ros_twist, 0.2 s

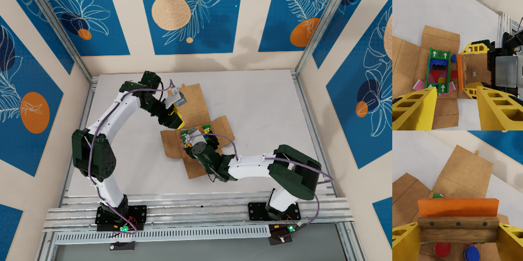R 281 -8 119, 87 28 -39, 43 -83 35, 80. L 317 60 205, -7 -72 -69, -89 -26 36, 46. Camera -170 -9 956, 50 1 -86, -2 -100 -2

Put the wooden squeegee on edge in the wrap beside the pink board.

right_twist: {linear: {x: 0.000, y: -0.001, z: -0.002}, angular: {x: 0.00, y: -0.02, z: -0.01}}
right_gripper: {position: 0.069}
left_twist: {linear: {x: -0.004, y: -0.023, z: -0.021}, angular: {x: -0.01, y: 0.00, z: -0.01}}
left_gripper: {position: 0.047}
